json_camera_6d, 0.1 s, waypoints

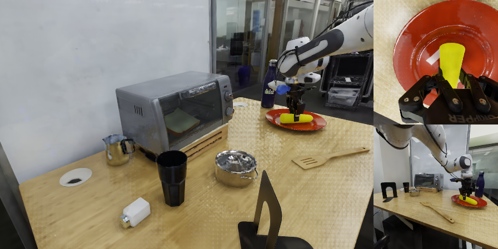R 501 -33 970, 15 91 38, 1 -38 92, 39. Camera 411, -3 -91 -41
{"arm": {"position": [0.501, -0.033, 0.970], "rotation": [-0.989, 0.132, 0.065, 0.010, -0.383, 0.924], "gripper": 0.039}}

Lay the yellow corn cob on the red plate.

{"arm": {"position": [0.499, -0.032, 0.979], "rotation": [-0.987, 0.137, 0.088, 0.026, -0.405, 0.914], "gripper": 0.080}}
